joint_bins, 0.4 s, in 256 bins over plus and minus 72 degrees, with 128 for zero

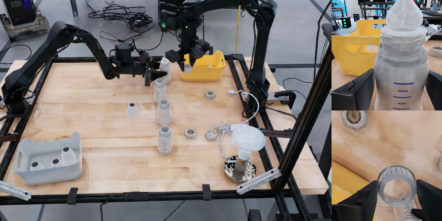R joints -24 95 74 -69 0 -147, 125 -193 130, -1 -1 -100, -56 83 0, 38. L joints 28 144 73 63 25 4, 205 -106 59, 4 -99 -10, -100 -4 0, 46. Camera -873 -73 813, 74 -3 -68, -3 -100 1

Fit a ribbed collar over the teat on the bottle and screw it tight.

123 151 177 101 128 115 0 128 128 128 128 128 128 1
